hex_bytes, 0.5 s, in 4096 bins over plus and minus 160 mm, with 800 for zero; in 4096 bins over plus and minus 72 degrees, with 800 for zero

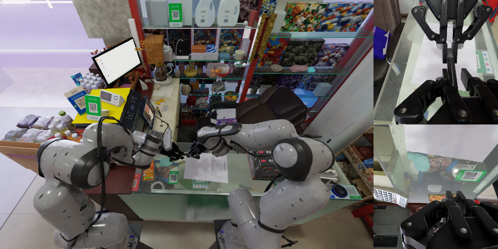R 2 929 558, -64 77 -3, 4 0 -100, 15. L -43 924 551, 76 65 4, 4 0 -100, 30. Camera 1044, -1 75 66, 100 1 0

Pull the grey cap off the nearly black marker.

7F88048027FE7FA800FFF8038088057FF7FC7F8A89
